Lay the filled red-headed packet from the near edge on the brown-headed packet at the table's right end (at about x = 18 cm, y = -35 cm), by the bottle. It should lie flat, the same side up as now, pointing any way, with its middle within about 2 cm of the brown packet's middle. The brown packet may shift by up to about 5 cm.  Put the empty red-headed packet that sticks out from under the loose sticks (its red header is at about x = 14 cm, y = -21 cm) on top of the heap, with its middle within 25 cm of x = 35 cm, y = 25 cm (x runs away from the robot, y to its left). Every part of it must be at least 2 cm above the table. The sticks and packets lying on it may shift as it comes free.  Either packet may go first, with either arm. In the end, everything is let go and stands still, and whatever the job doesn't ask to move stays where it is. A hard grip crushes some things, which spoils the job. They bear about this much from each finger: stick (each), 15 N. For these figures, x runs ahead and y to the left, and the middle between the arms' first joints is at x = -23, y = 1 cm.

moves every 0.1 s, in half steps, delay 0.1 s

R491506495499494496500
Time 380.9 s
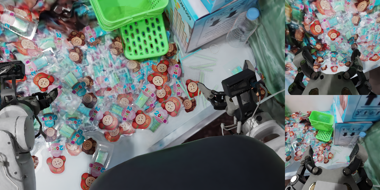C580 R547712305461529588591499541121e612684181 L426741296494583555599500511120e439701185

R483510488501488492500
R468520478500478487500
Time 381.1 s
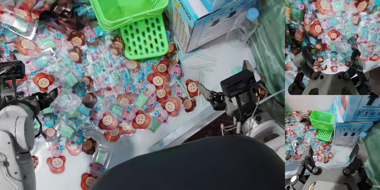C580 R546712305459529587590497543121e613684182 L426741296494583555599500511120e439701185

R458530470500470483500
R454532467500468481493
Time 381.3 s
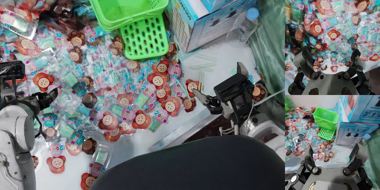C580 R542715302453531583585493551121e615683184 L426741296494583555599500511120e439701185

R454530467500468481493
R454530467500468481493
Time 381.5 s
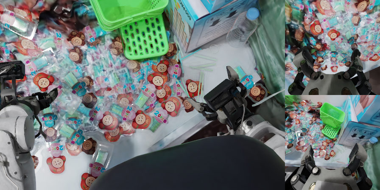C580 R537718298446535577578487561117e618682187 L426741296494583555599500511120e439701185

R454530469501468479500
R454530469501466479495
